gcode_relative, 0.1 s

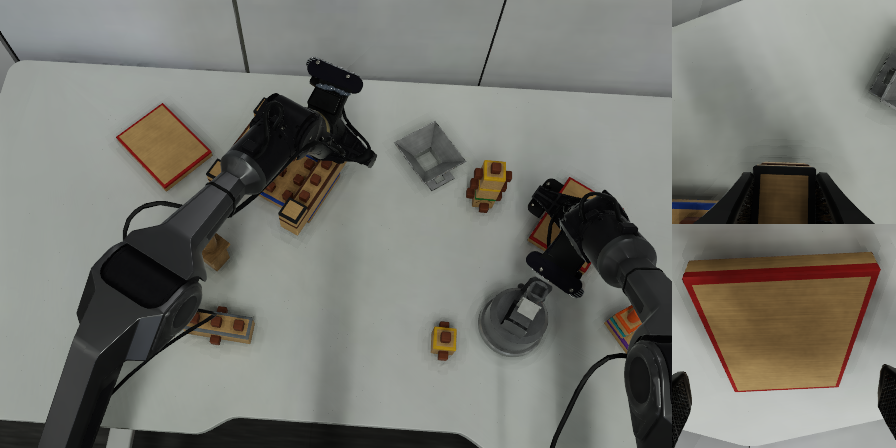R 448 -333 60, 43 -25 -87, 54 84 3, 99. L 544 32 82, 46 -22 -86, -43 -90 1, 31. Camera 28 -14 943, 40 4 -92, 9 -100 0

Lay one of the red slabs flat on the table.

T1 G91 G1 X0.3 Y-0.7 Z-3.4 A-0.2 B0.2 C0.3 S99.6
T2 G91 G1 X0.0 Y0.0 Z0.0 A0.0 B0.0 C0.0 S0.0
